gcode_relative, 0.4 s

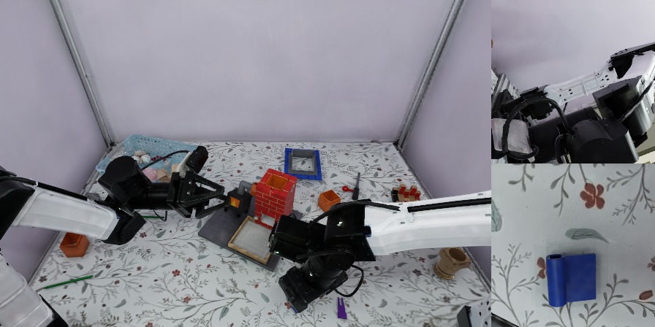R 111 -102 84, 14 9 -99, 52 -85 0, 77. L 215 75 260, -11 -99 11, -39 14 91, 61. Camera -184 17 678, 77 1 -64, 1 -100 -1

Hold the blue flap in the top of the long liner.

T1 G91 G1 X0.0 Y0.0 Z0.0 A0.0 B0.0 C0.0 S77.2
T2 G91 G1 X0.2 Y0.1 Z0.1 A0.0 B0.3 C0.0 S61.7
